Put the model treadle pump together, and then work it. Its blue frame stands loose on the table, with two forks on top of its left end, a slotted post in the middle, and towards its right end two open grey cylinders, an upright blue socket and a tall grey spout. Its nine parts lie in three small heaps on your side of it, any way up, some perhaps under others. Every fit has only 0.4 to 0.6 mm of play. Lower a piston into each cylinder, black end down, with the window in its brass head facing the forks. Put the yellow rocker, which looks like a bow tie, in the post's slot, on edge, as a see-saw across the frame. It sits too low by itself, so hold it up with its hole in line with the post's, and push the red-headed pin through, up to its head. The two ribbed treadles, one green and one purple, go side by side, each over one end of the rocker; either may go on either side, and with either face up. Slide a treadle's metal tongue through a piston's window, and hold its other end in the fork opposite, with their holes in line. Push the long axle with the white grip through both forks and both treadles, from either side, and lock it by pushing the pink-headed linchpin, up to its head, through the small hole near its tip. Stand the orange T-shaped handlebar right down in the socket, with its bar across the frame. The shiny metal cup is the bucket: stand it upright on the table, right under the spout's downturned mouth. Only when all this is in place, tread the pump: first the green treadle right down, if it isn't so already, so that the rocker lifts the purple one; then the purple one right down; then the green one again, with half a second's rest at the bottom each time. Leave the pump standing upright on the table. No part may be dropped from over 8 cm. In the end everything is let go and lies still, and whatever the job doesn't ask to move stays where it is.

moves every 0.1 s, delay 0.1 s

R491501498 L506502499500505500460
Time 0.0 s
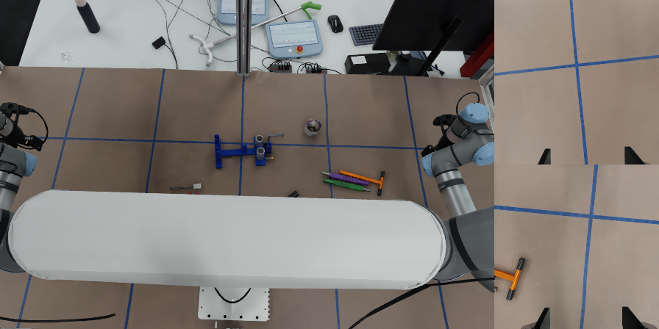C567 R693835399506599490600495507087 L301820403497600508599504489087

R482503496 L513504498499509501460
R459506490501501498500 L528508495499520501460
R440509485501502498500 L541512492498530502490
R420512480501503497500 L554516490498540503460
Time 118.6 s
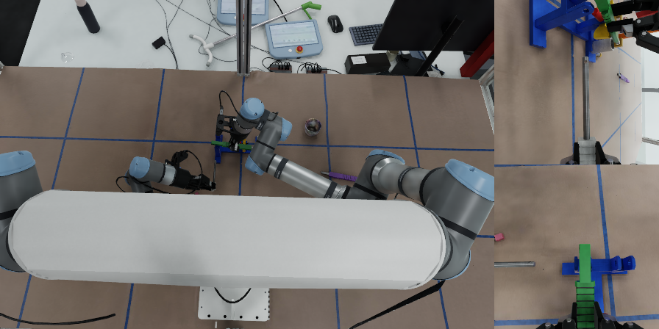C567 R489851423474597503505498600023 L474853376582558497558418498022

R502500500
R502500500
R502501500
R502501500
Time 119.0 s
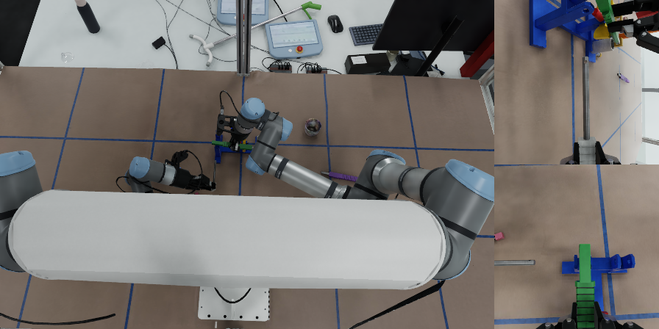C567 R490851423474597503505498600023 L474853376582558497558418498022

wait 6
R500500499 L500500503
R501500499500500499490 L500500506
R501500499499500498490 L500500510
R501500498 L501499513
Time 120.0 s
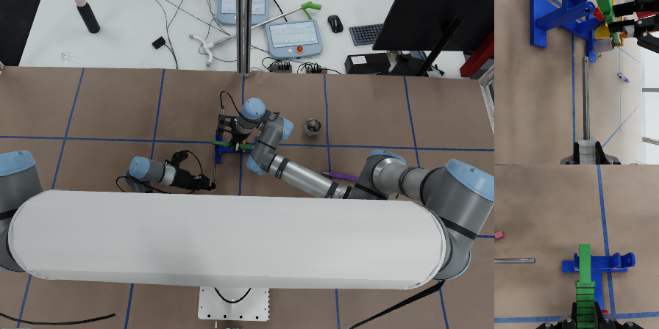C567 R490852423475597503505498600023 L473854376581558497558418498022

L502498515
R499499498499500498490 L502498515
R499499499 L502498516
R499500499 L502498516
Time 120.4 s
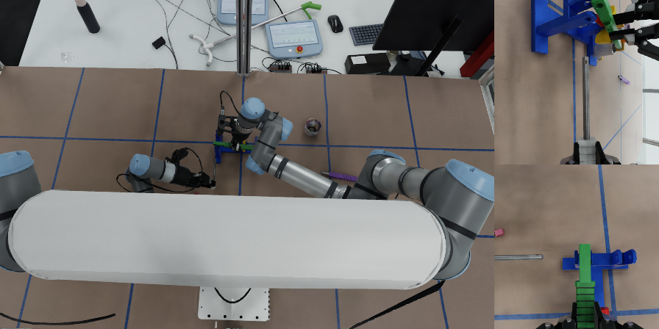C567 R491852422477597502505499600023 L473854379581558497558419498022

R499501499500500498490 L502498516
L502498515
R499502499 L502498515
R500503499500500498490 L502498515
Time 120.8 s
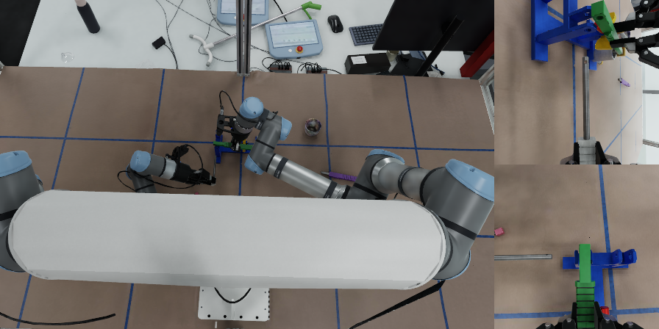C567 R491852422478598502505499600023 L474854383581558497558419498022

R501504499500500497490 L502498516
R502505499500500496490 L502498516
R503506499500500495490 L502498515
R503506499500500495490 L502498514
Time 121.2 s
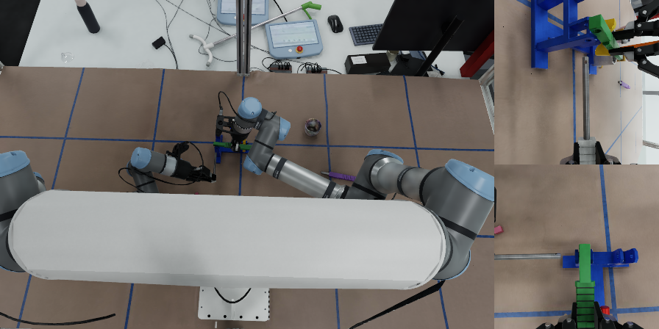C567 R491852422480598502505499600023 L474854386581558497558419498022

R503506499500500495490 L502498511
R504506499500500496490 L502498508
R504506500500500496490 L502498505
R504506500500500496490 L502498504
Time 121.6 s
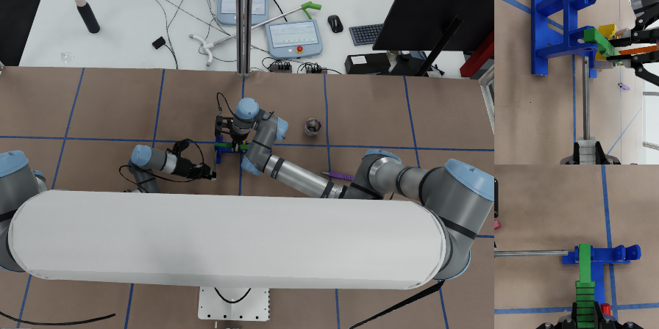C567 R492854422484599502505499600023 L474854388581558497558418498022

R503505500 L502498502
R501503499 L501498501
hold
hold
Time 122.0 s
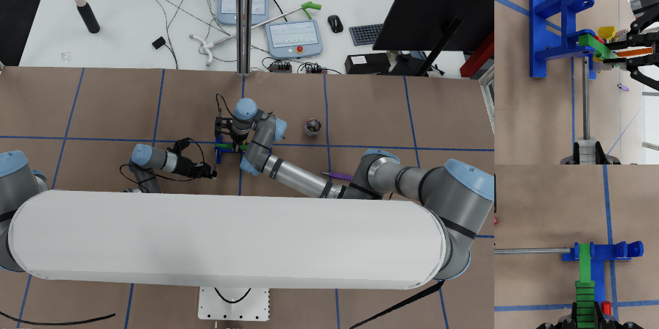C567 R493855422487599502505499600023 L474853389582558497558418498022

hold
hold
hold
hold
hold
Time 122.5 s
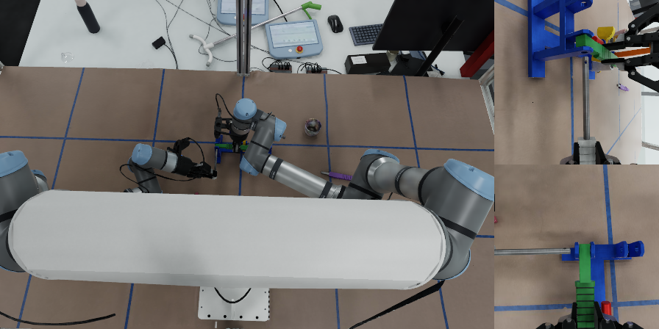C567 R493855422488599502505499600023 L475853389582558497558418498022

hold
L499502500
R500499501 L499502501
L499503502
L499503503
L499502503
L500500504
L501499504
L502498504
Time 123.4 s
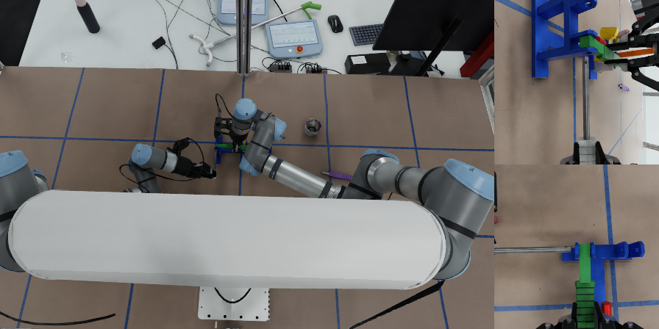C567 R493855422488599502505499600023 L474854389581558497558419498022

L502498504
L502498504
L502498504
L501498503
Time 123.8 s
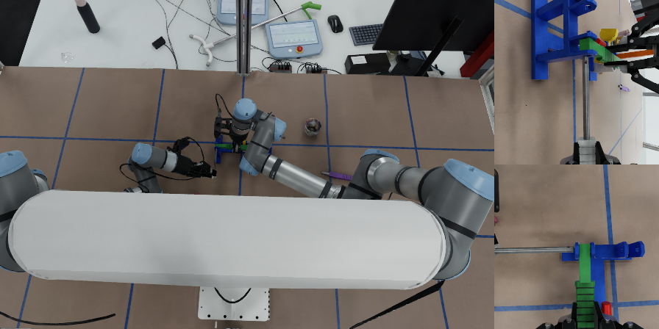C567 R493855422488599502505499600023 L474854390581558497558418498022

L501499502
L501499503
L501499503
L500499503
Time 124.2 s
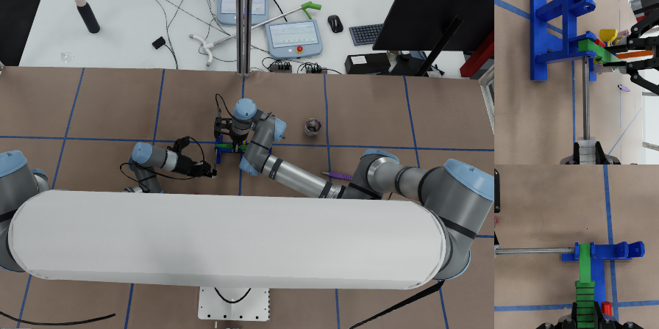C567 R493855422488599502505499600023 L474854391582558496558418498022

L500499503
L500499503
L500499503
L500499503
L500499503
L500499502
L500499502
L500499502
L500499502
L500499500
L500499497
L500499497
L500498497
L499500496
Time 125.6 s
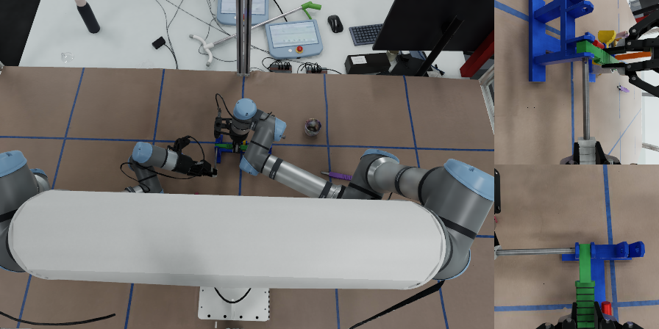C567 R493855422488599502505499600023 L475853391582558497558418498022

L499500497
L499501498
L499501499
L499501500
hold
L499501501
hold
L500500502
hold
L500500502
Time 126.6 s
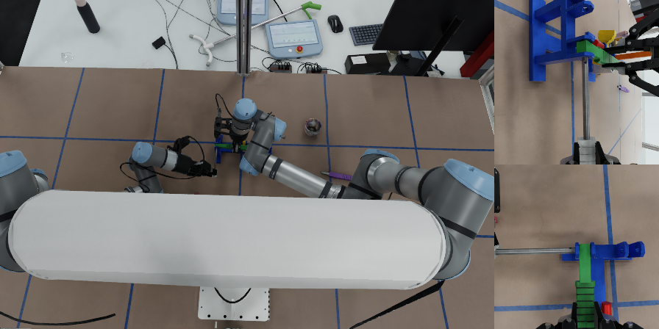C567 R493855422488599502505499600023 L474853391582558497558418498022

L500500502
hold
hold
hold
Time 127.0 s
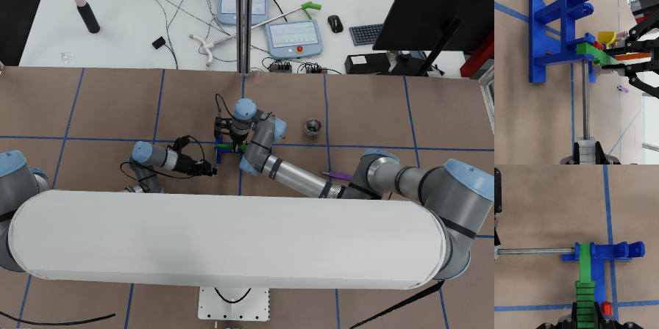C567 R493855422488599502505499600023 L475853392582558497558418498022

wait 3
R500498501
R500498502
R500498502
R500498502 L500500500
R500498502 L500500501
R501498502
R501498502 L500500502
R501498502 L500500503
R501498502 L500500503
R501498502 L500500504
R501498502 L500500503
R501498502 L500500504
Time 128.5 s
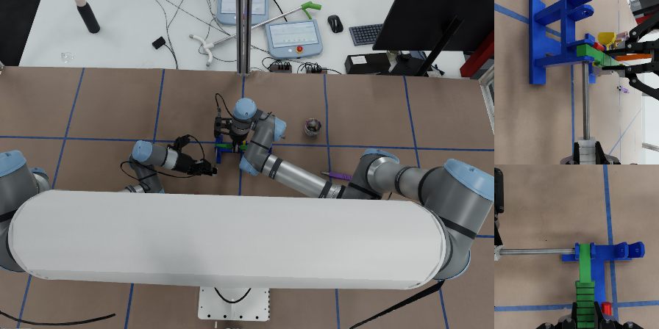C567 R493855422488599502505499600023 L475853392582558497558418498022

R501498501500500500514 L500500503
R501498501500500500508 L500500502
R501499501500500500508 L500500502
R500499501500500500508
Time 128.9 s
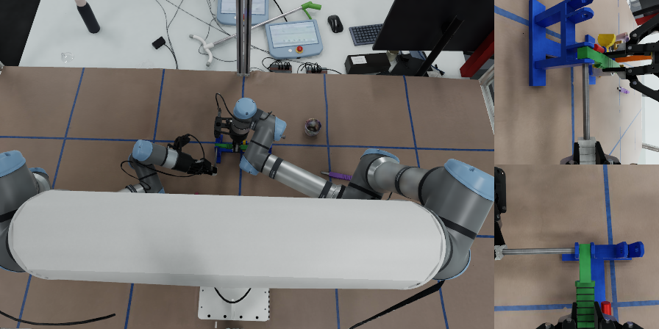C567 R493855422488599501505499600025 L475853393582558497558418498022

hold
hold
hold
hold
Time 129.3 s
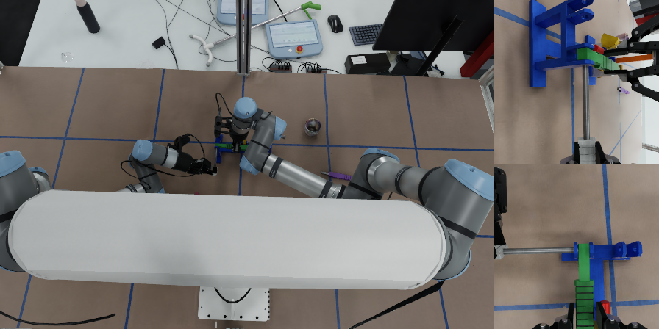C567 R493854422488599502505499600031 L475853393582558497558418498022

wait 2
R502492500
R503482500
R506469499500502500508 L500500501
R509459499500504500508 L500500503
R521451496499515500508 L500500505
R532447494497525499508 L500500506
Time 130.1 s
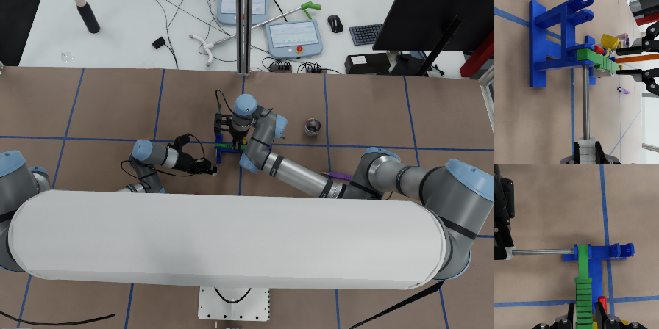C567 R494848422488599502507499600034 L475853394582558497558418498022

R543442492496536499500 L500500506
R551438491495543499500 L500500506
R556435490494548499500 L500500506
R559434489494550499500 L500500507
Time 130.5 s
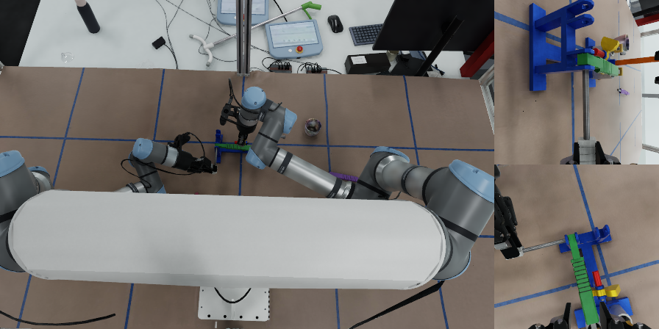C567 R502834421489599502532502595039 L475853395582558497558418498022

R562442488494553499500 L500500507
R564450487494556498500 L500500508
R567467487494559498500 L500500509
R569480486495561498500 L501500509
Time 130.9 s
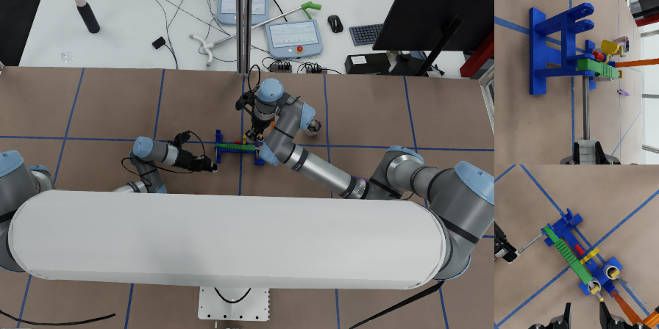C567 R516820418490600501569506572039 L475853397582558497558418498022

R571491486495562498500 L501500508
R571498486495563498500 L500500505
R571507486495563498500 L500500503
R571514486496563498500
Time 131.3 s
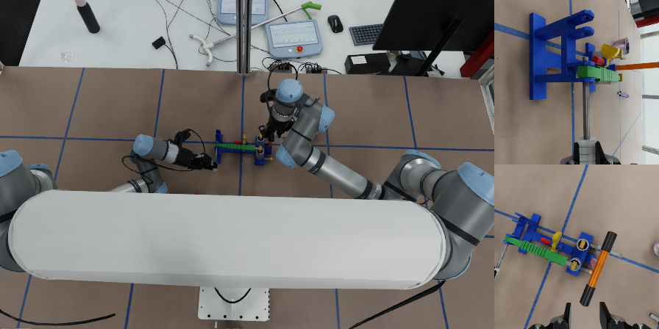C567 R533816414493600501596507528039 L475853399582558497558418498022

R570522486496563498500
R570528486496562498500
R569532486497562498500
R569535487497561498500
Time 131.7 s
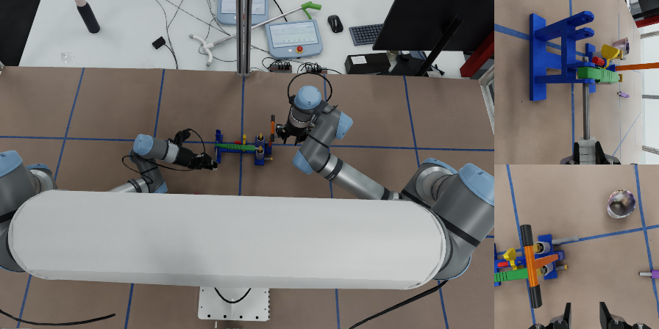C567 R549821411495600501597505476039 L475853399582558497558418498022

R569536487498561498500
R569537487498561498500
R569537487498561498500
R569537486499561498500
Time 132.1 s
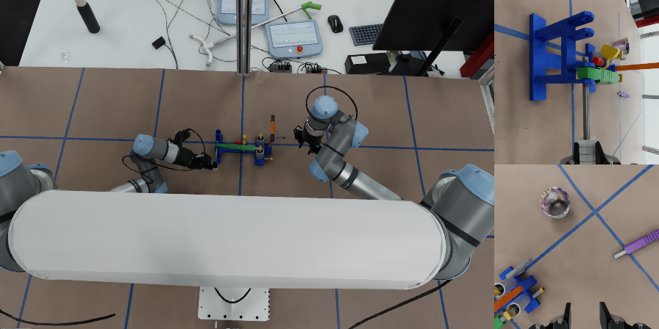C567 R565830408497600501573502431039 L475853399582558497558418498022

R569537486499561498500
R568537486499561498500
R565535487500558498500
R561533488500554498500
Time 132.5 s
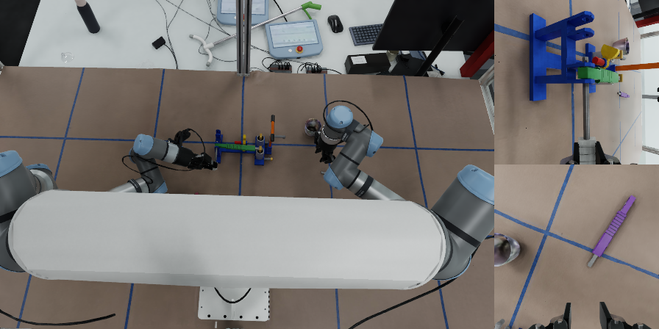C567 R581839404499600500530501404039 L475853399582558497558418498022

R554529490500547498500
R547525491500540498500
R536519493500530499500
R527514495500523499500
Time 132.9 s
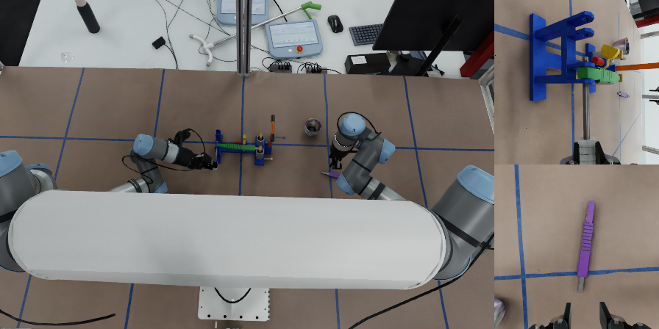C567 R594846401501600500489500401039 L475853399582558497558418498022

R517509496500514499500
R511505498500509499500
R506503499500505499500
R504502499
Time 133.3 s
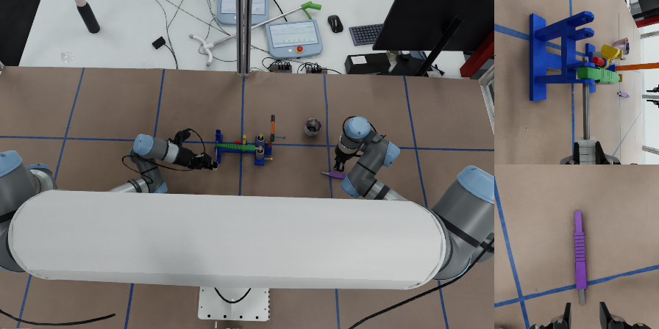C567 R599848400501600500475500403039 L475853399582558497558418498022

R503501499
R503501499
R502501499
hold
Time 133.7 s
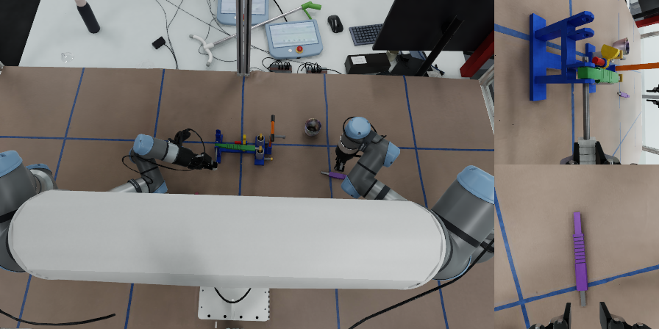C567 R600849400502600500473501404039 L475853399582558497558418498022

hold
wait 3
R506507499500499501500 L500500500500500504490
R513515498 L500500500500500509490
R527530495500497501500 L500501500501500518490
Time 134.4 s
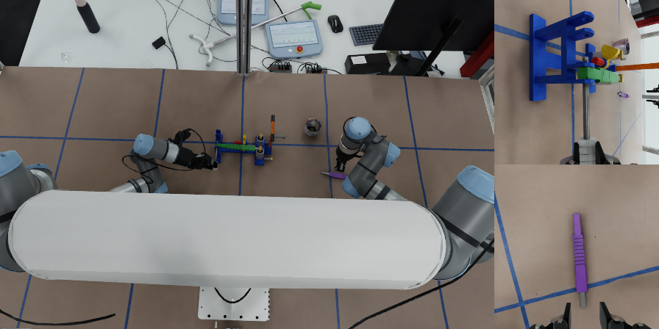C567 R600849400502600500473501404039 L475853399581558497558419498022

R539544493499496500500 L499501499501501526490
R547552492499495500500 L498501499501501533490
R551556491499495500500 L497500499501500537490
R544554492499496500500 L496500499501500539490
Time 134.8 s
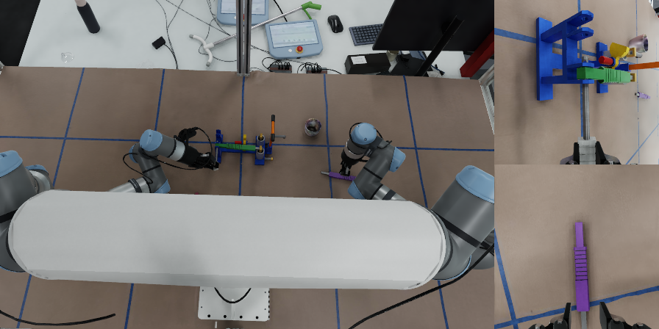C567 R608858398501600500476500403039 L476853399568573497573432497022

R535551494 L496500499501500540490
R524544496 L496500498501500540490
R514538498 L496500497501501540490
R508530499 L496500497500501540490
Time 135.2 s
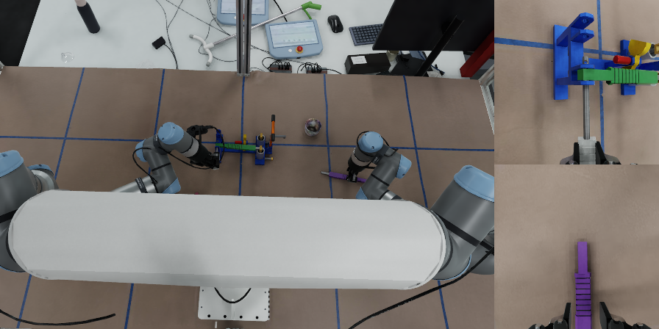C567 R617870397501600499479500402039 L475854400541591499591459497022

R504523499 L496499497500501540490
R502515500 L497499497500500537490
R500509501 L497499497500500534490
R500505501 L497499497500500527490
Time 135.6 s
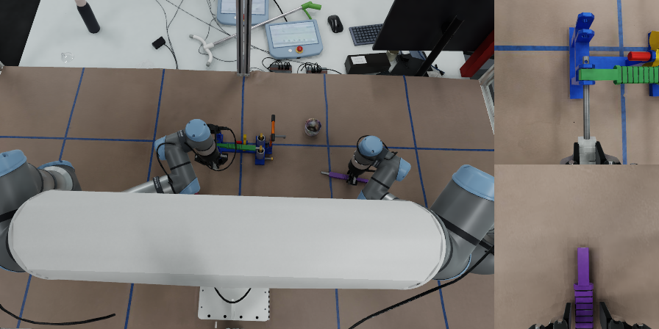C567 R618876396502600499479499402039 L475854400510600501599490496022

R499502501 L498500498500500521490
L498500498500500513490
L499500499500500508490
L499501499500500504514
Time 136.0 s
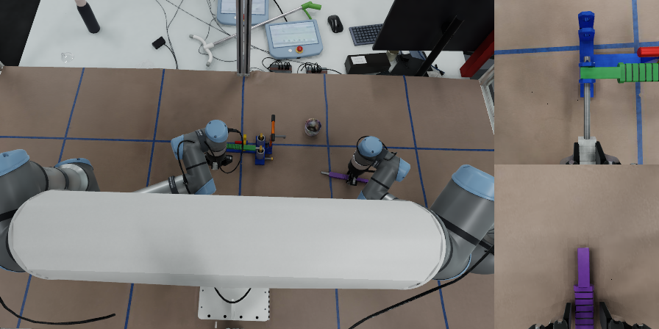C567 R618877396502600499479499402039 L474853399491600501600509496022

L499501499500500502510
L499501499500500501510
L499501499500500501510
L499501499500500501510
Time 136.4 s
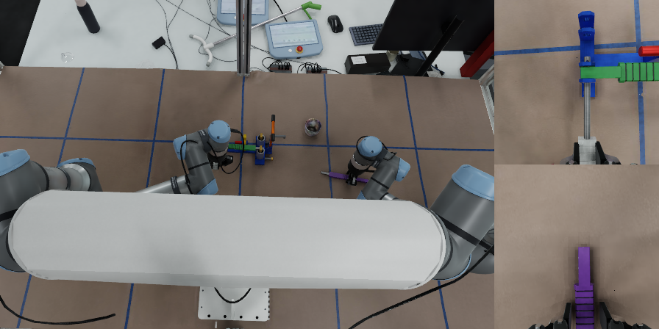C567 R618877396501600499479499402039 L474853399489599501599511496028

hold
hold
hold
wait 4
R501500500500500500461 L500500492
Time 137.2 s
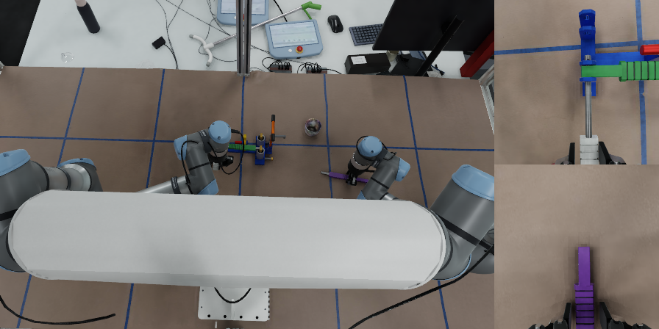C567 R618877396501600499479499402039 L474853399488599501599512496032

R501500500500500500461 L500500484
R501500500500500500461 L499500474500500499500
L498500467500500497500
R501500500500500500477 L496502473499500487500
